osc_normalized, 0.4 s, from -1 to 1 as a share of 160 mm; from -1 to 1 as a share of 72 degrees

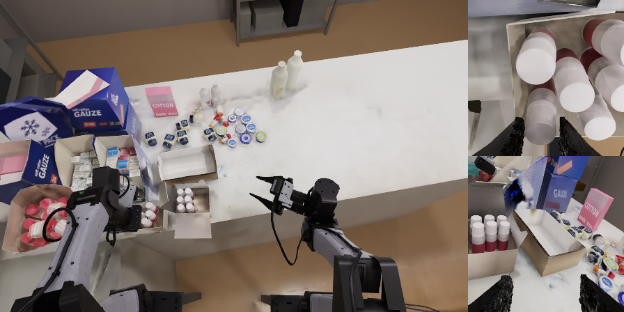R 312 -79 156, 38 91 -12, 90 -35 26, 49. L 214 284 76, 1 1 -100, 10 -99 -1, 27. Camera 52 -23 878, 44 1 -90, 3 -100 0

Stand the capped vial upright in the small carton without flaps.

[0.000, 0.000, 0.000, 0.000, 0.000, 0.000, -0.06, -0.098, -0.020, 0.317, -0.005, 0.027, 0.001, 0.40]
